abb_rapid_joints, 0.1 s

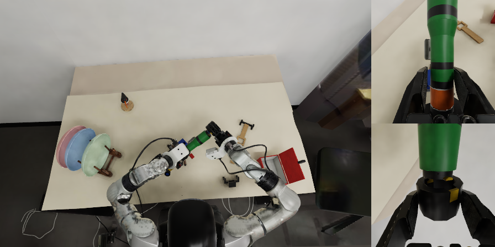R joints -65 -79 49 -23 -24 8 33, 377 -110 240, 83 39 -39, 11 58 81, 50. L joints -59 44 -26 -29 -70 72 11, 313 2 173, 57 -61 -55, -80 -57 -19, 30. Camera 29 24 1023, 43 -3 -90, -3 -100 1
T_ROB_R: MoveAbsJ [-65.4,-79.1,49.2,-23.0,-24.0,7.6,32.5], vmax, fine, tool0;
T_ROB_R: g_MoveTo 49.6;
T_ROB_L: MoveAbsJ [-59.2,44.1,-25.7,-29.0,-69.7,72.3,10.7], vmax, fine, tool0;
T_ROB_L: g_MoveTo 30.0;

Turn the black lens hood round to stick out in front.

T_ROB_R: MoveAbsJ [-65.2,-79.2,49.6,-22.1,-25.2,8.4,32.2], vmax, fine, tool0;
T_ROB_R: g_MoveTo 7.5;
T_ROB_L: MoveAbsJ [-58.8,43.8,-26.0,-28.8,-69.0,71.9,11.5], vmax, fine, tool0;
T_ROB_L: g_MoveTo 0.0;
